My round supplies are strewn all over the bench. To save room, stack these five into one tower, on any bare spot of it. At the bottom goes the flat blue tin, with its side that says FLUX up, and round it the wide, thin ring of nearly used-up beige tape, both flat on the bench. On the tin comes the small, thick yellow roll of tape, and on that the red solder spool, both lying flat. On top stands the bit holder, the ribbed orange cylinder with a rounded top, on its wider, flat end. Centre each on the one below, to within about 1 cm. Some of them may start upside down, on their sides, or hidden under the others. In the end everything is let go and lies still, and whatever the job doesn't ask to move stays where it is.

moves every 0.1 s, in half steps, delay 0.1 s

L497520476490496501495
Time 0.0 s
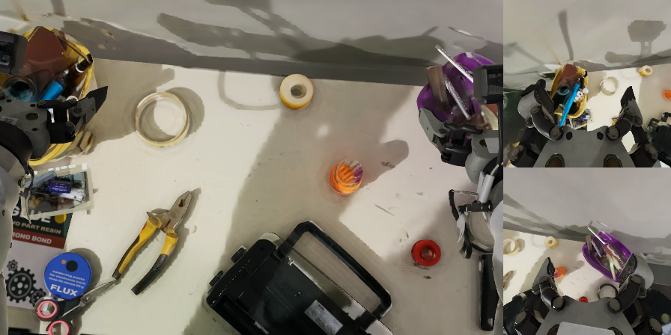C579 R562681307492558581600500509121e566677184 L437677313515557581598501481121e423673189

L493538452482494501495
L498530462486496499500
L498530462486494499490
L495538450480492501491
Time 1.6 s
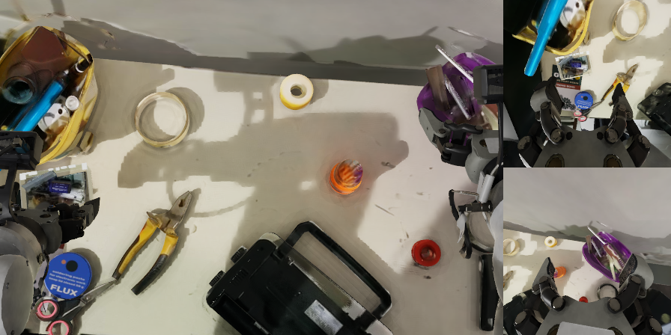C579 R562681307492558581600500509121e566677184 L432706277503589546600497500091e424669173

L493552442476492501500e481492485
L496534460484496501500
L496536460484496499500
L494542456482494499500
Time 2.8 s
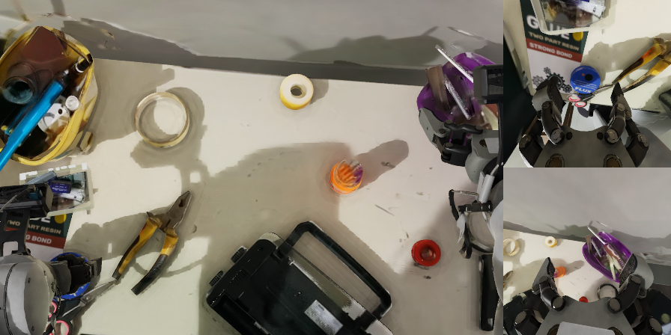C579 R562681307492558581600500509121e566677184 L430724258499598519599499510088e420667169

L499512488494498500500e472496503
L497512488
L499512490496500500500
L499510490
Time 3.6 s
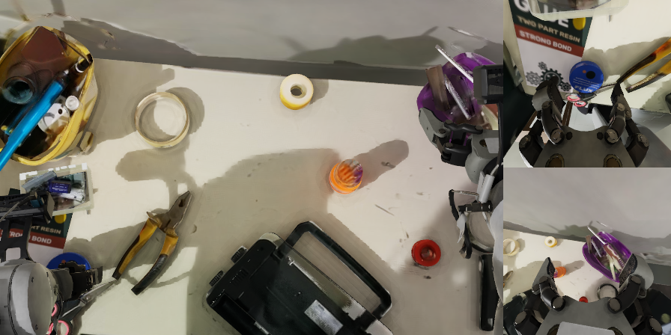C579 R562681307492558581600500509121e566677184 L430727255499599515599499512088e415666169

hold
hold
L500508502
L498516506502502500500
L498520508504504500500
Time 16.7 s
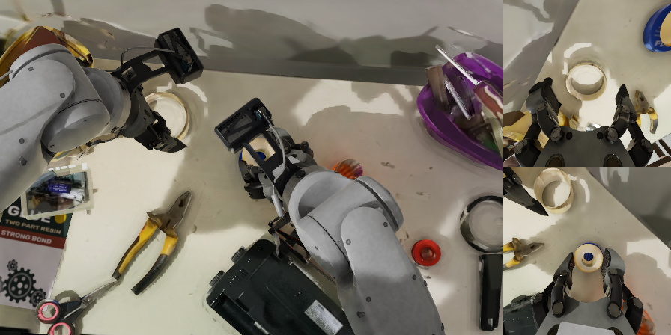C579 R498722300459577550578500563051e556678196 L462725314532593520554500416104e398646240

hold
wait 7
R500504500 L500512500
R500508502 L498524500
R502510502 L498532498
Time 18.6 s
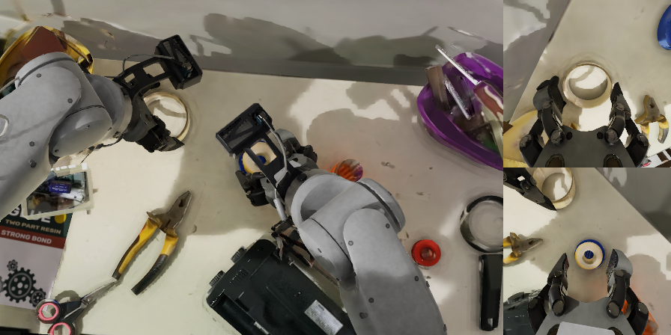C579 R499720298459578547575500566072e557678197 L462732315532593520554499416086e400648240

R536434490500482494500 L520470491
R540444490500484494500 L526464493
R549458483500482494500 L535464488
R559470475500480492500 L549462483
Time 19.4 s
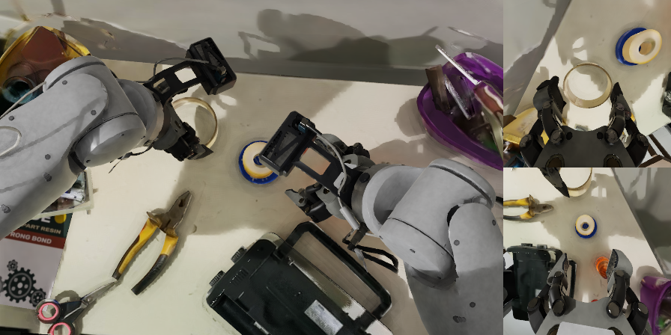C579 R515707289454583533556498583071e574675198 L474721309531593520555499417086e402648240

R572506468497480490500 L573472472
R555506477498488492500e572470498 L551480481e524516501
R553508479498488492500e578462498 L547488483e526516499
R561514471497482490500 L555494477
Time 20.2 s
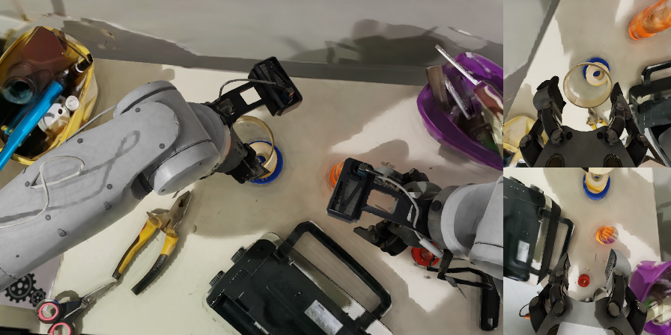C579 R536710278455587519534497594068e599662195 L494717301532593520555500416086e412653242

R570528468495482488500 L539516482
R549520475496488492500 L527510487
R547526477496488494500e540456500 L514504493
R547532475496484494500e542452502
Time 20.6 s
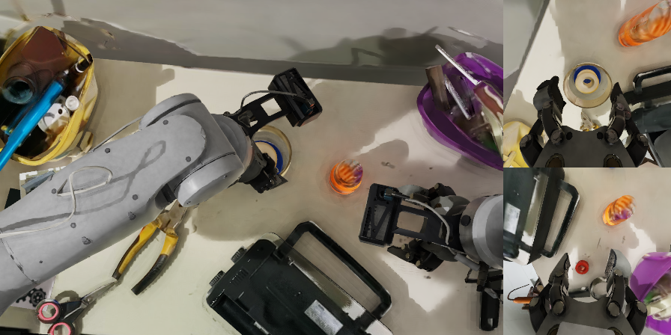C579 R545715272456589512522498597068e607655194 L500719298532593520554499416086e415654242

R559536475495484490500
R543526482498486494500
R525516489498494496500e520470505
R518514491500496496500e523468511
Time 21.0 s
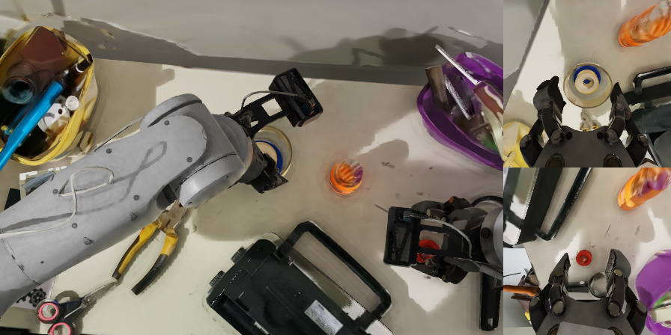C579 R553720268460591506513499599068e612649194 L500719298532593520554499416086e415654242

R522516493500492496500
R522518493498494496500
R516514497498496496500
R510512497e515474515
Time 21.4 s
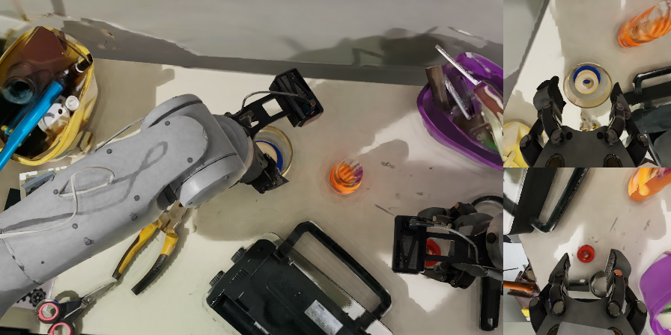C579 R557723266462592503508500600068e615645195 L500719298532593520554499416086e415654242

R508510498500496500500e517470517 Le494492506
R518510495500494496500 Le494492506
R516510499 L496498504
R508508498500498498500 L496498504
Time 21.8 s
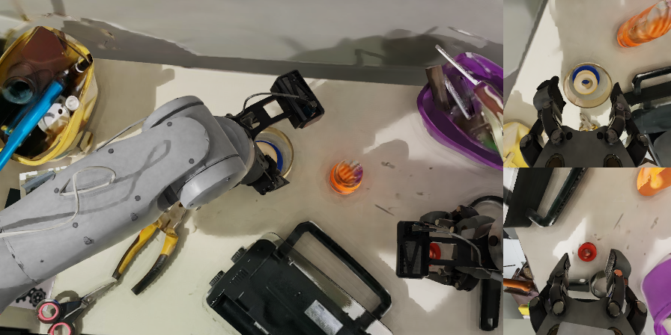C579 R558725266462593502506500600068e617642197 L500720298532593520554499416086e415653243

R506506498e509484510
Re507484510
R506500504
R502498504
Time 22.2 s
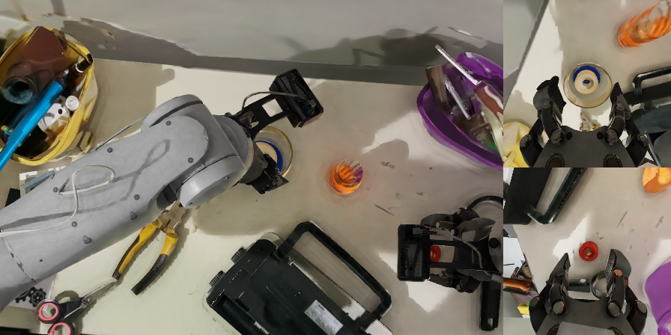C579 R559726265463593502505500600068e617640198 L500720298532593520554499416086e415653243

hold
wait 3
R498510502 L498512498
R496518500 L496524498
R492524498 L492536494
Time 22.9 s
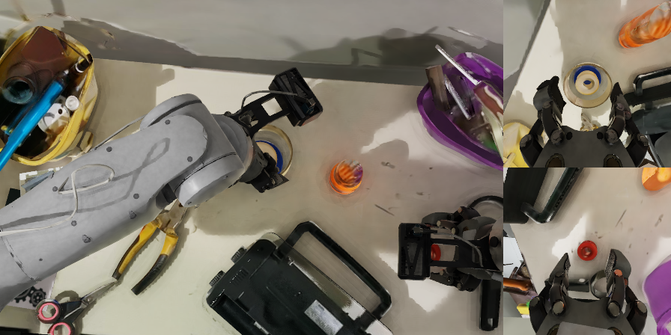C579 R559727265463593502505500600068e617641198 L500720299532592520554499416086e415653242

R490526497e499500512 L494540494
R494518496500500502483e503492514 L496540494
R502506500500498500483 L498536494
R506502504500500498460 L500528494
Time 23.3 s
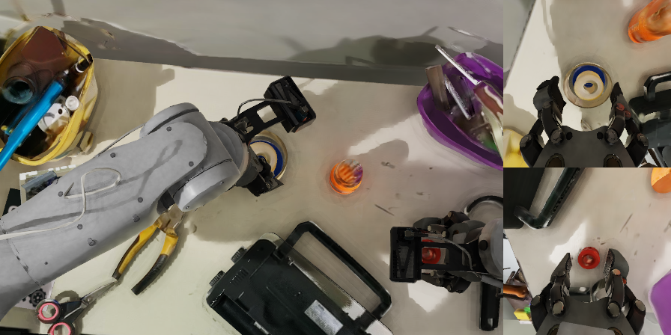C579 R558731265462593502505500600053e617641200 L498728299532593520554500416086e415654241

R502502502500500500460 L502522496
R498500500500500500460e505488512 L502514496500500500518
R498500498500500500462e507484514 L502508496500500500518
R498476500500500500462 L502504498500500500515
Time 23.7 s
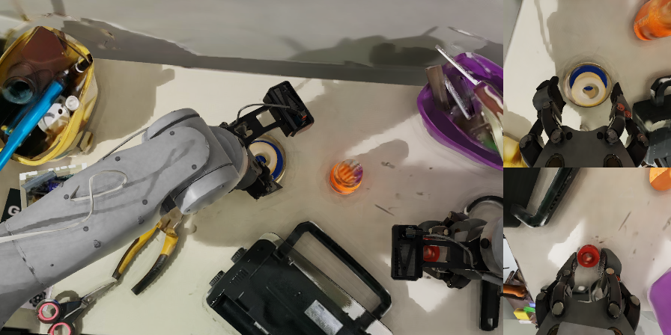C579 R558731265463593502505500600039e618639201 L498731298532593520554499416100e416655240

R496452502500500500462
R489436513502502500490 L494488492502502498500
R481430517 L487472489504502494500
R481440517 L487472489504500494500
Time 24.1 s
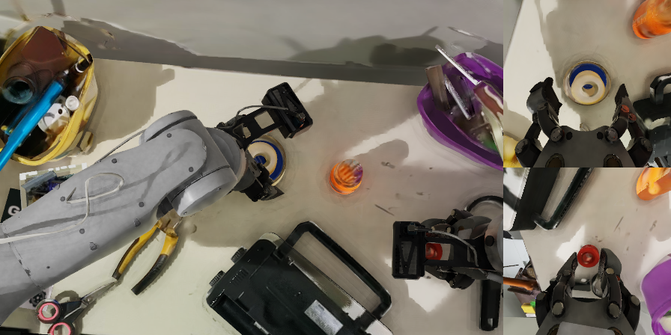C579 R555720266463593501507501600039e619636202 L497729297534592521554500416102e412655239

R471448524502502500490 L475470479505500490500
R461450526 L462466468509500485500
R453450529502502502490e492502532 L454470468507498488500
R448462531e486510537 L454476462509500485500
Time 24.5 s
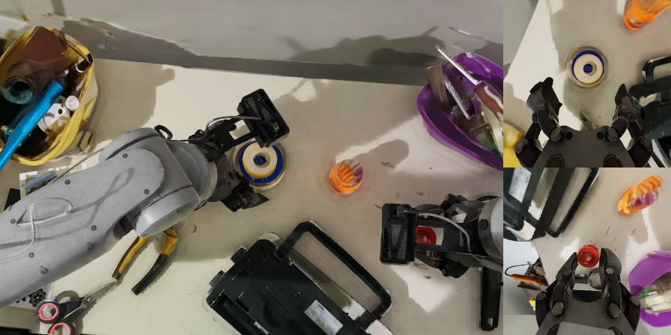C579 R549710270463593502509501600039e618636206 L490722293541587526554500416102e400653232

R446474533502502500490 L450478459511500481500e424488430
R436476535 L439484453511500483500e422480422
R457484522 L462490468505500490500
R453492525502502502490 L460492470505500490500
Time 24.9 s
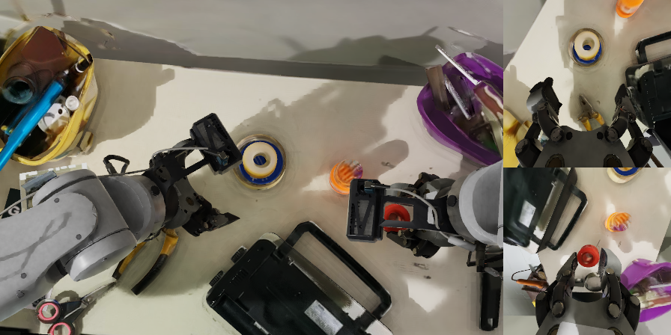C579 R539706275463593503510500600039e614640214 L481719286550580532554500416102e386649220

R446500531 L454484464511500483500
R430498534500502502490 L437490453509500485500
R428502536 L448492457507500488500
R428506536500502502490 L454494464507500488500
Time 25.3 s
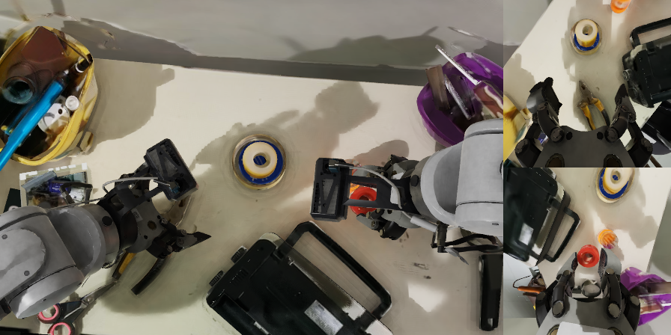C579 R529706281464593504513500599039e606645222 L471715280559571538554500416102e376641211

R430508536500504502490 L458494466507500488500
R430512536e451512549 L473500477
R430518536502502502490e448508547 L491502490
R436518535 L504498498
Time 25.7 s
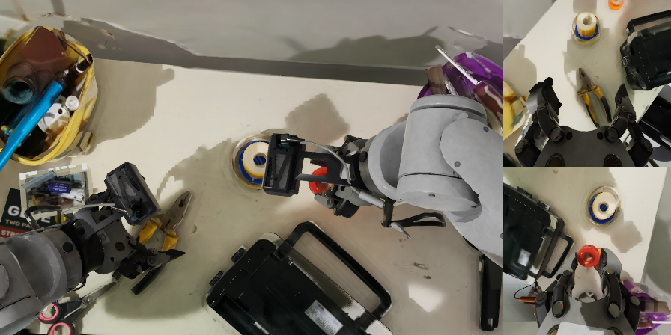C579 R517709288464593505515500599039e598648229 L466715276563567540554500416102e371635206

R436522532500502500490 L504498498
R441522529
R449520523
R461516520500502502490
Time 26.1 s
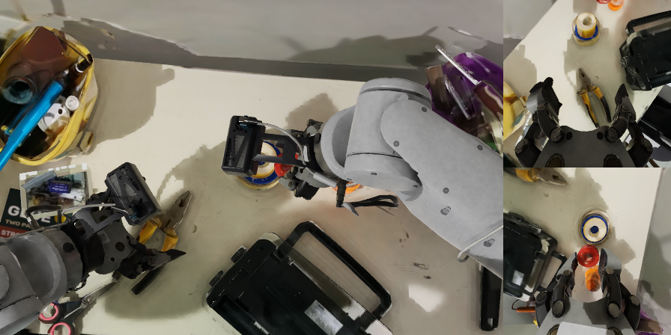C579 R505714294464593506517500599039e587651236 L466715276563567540554500416102e371635206

R477508511
R480508507
R480510509
R480510509e485494513
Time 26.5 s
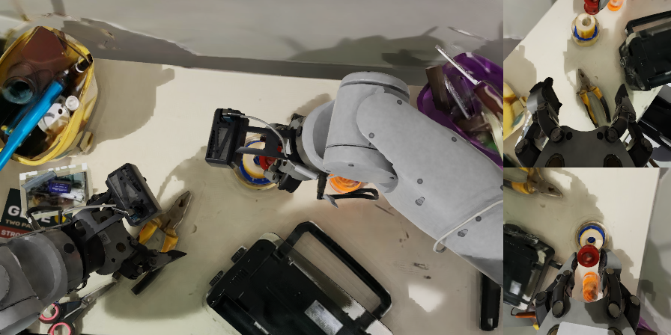C579 R501716296463593506518500598039e583652238 L466715276563566540554500416102e371635206

R484508509e489494513
R488506509
R486506507500502500490
R486506507
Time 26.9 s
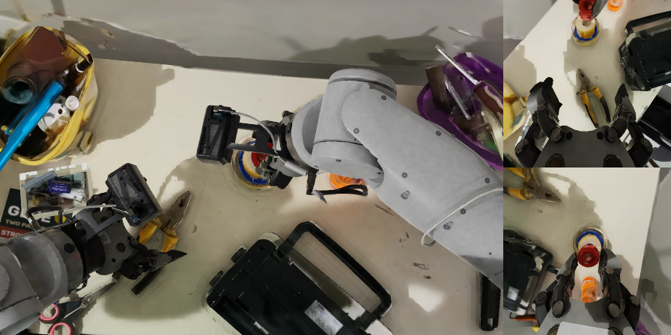C579 R499717298464593507518500598039e580651240 L466715276563566540554500416102e371636206

R486508507
R490504505
R494500500
R496500500
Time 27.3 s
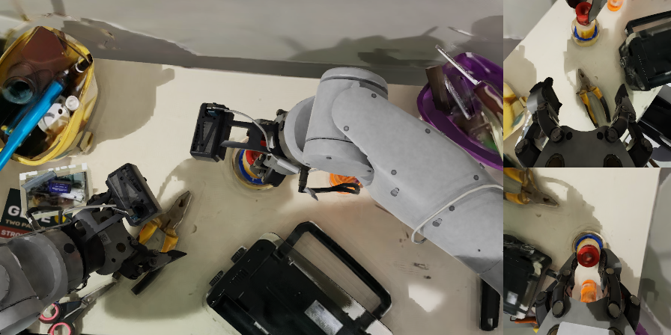C579 R498718298464593507519500598039e578652241 L466715276563566540554500416102e371636206

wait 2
R500504500
R502506500
R504510498
R508512498
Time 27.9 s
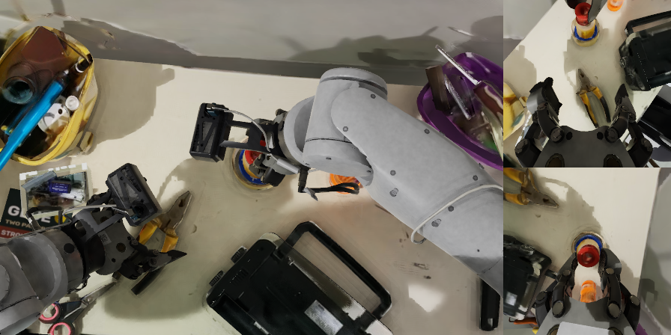C579 R497719299463593507519500598039e579652240 L466715276563566540554500416102e371636206

R506510498500500500522
R504506500500500500522
R502504498500500500519
R502504498
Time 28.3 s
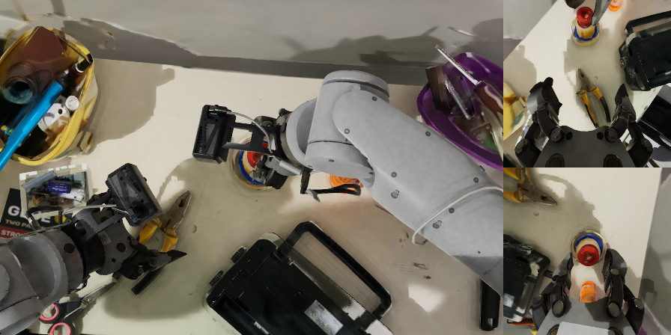C579 R498720299463593507519500598059e579652240 L466715276563566540554500416102e371636206

R508488498
R516472497500502500500
R538460496500506500507
R554458495500508500507
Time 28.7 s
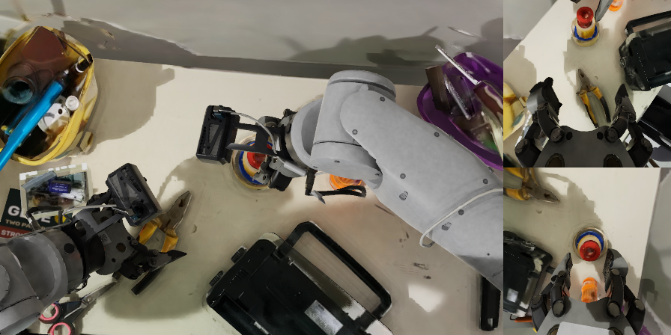C579 R501716297463593507520501598061e583651239 L466715276563566540554500416102e371636206

R568468492502510500511
R574476490502510500507
R565486488500508498500
R560494491500506498500
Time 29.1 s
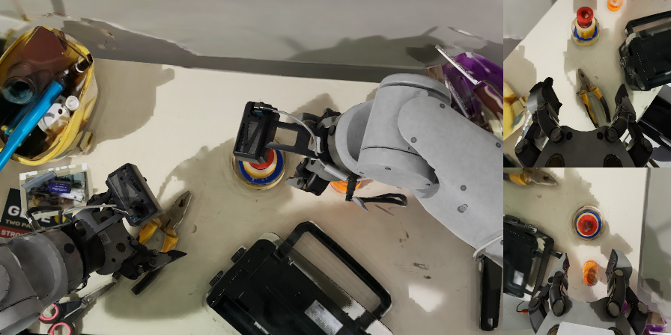C579 R514710296464593510526500597071e593648234 L466715276563566540554500416102e371636206

R551498489500506500500
R548500491498506500500
R540500492498506500500
R522500497
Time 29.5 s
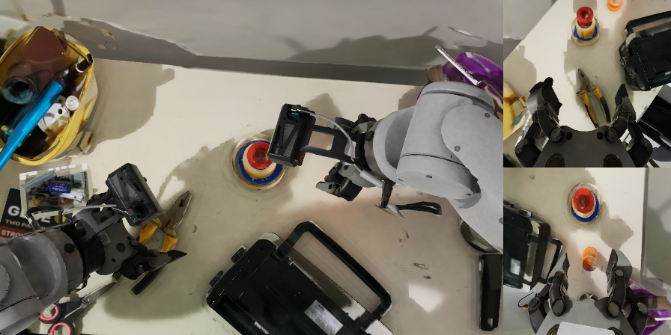C579 R523710294465593511529500596071e599647230 L466715276563566540554500416102e371636206

R518502495
R516502495
R520504497500502500500
R516504497
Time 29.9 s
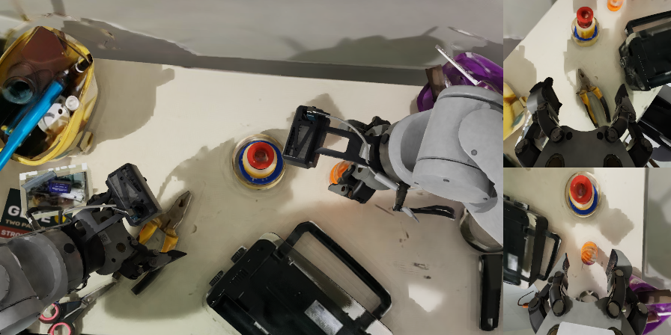C579 R526710293465593511530500595071e601646228 L466715276563566540554500416102e371636206

R516504497500502500500
R516502497
R516502497500502500500
R510502497
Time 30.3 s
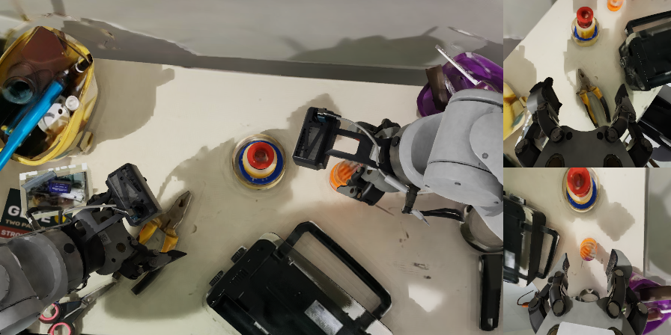C579 R529710293465593512531500595071e603645226 L466715276563566540554500416102e371636206

R506502498
hold
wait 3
R500512500
R498524500
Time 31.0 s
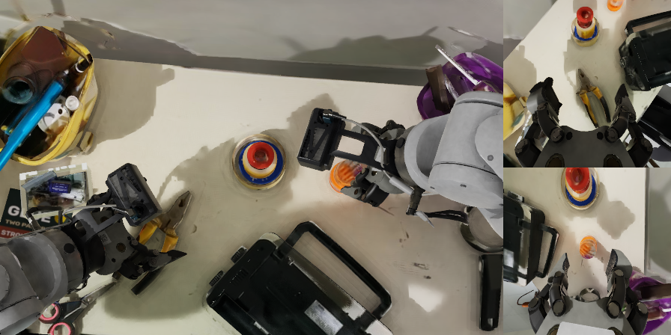C579 R530711293465593512532500595071e604645226 L466715276563566540554500416102e371636206

R498538498
R496544496
R498546496
R496546496
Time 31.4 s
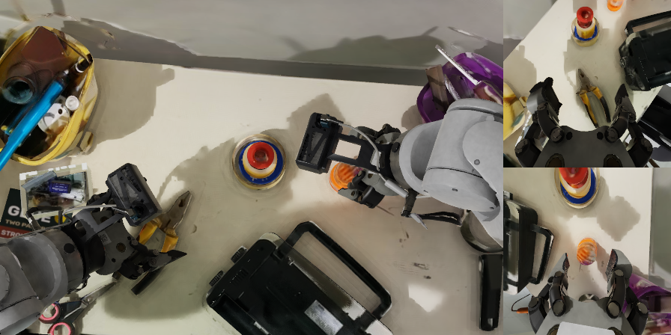C579 R530718293465593512532500595071e602647225 L466715276563566540554500416102e371636206

R496540498
R496536496
R498522498500500500486
R498510496500500500486
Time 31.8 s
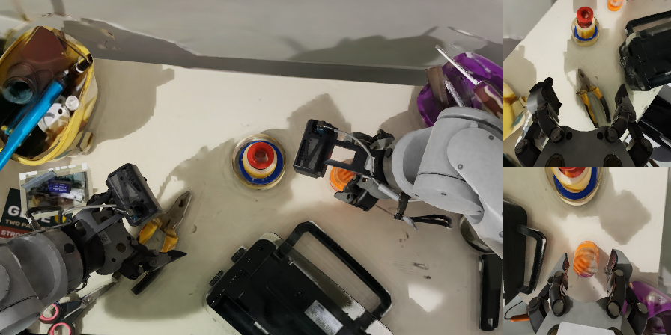C579 R530725293465593512532500595069e601649225 L466715276563566540554500416102e371636206

R498504498500500500460
R500502500500500500460
R500502500500500500460
R500502500500500500460
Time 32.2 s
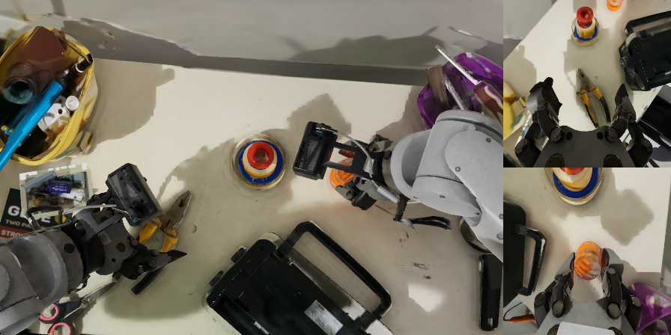C579 R529726293465593512532500595045e600649225 L466715276563566540554500416102e371636206

R492478500500500500460
R484456503500500500460
R463432512
R447424517
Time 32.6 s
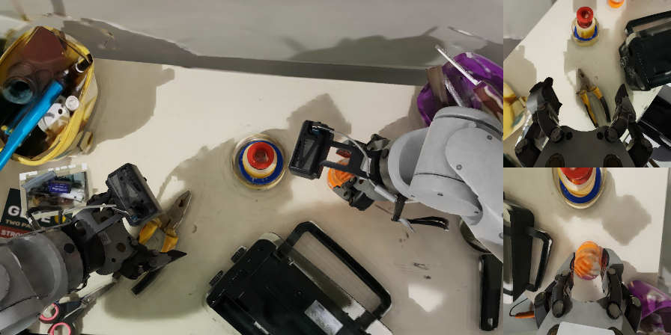C579 R527719293466593511533500595045e599649227 L466715276563566540554500416102e371636206

R431434518e464506534
R429448520
R431458516
R433472516
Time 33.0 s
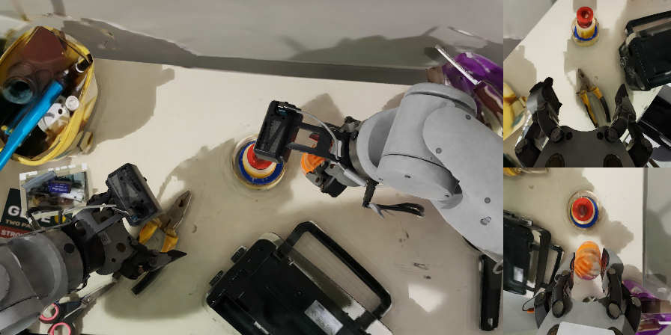C579 R515709296465593512532500595045e593650232 L466715276563566540554500416102e371636206

R439484513
R448492509
R458492510e476486529
R474494507e489480525
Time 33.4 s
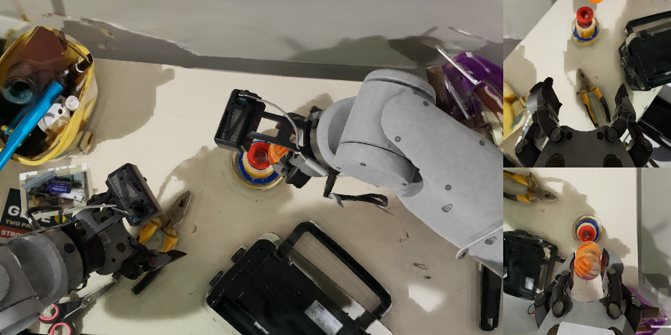C579 R504707297464593512532500595045e587650237 L466715276563566540554500416102e371636206

R482498507
R482502507
R480504505
R482502505
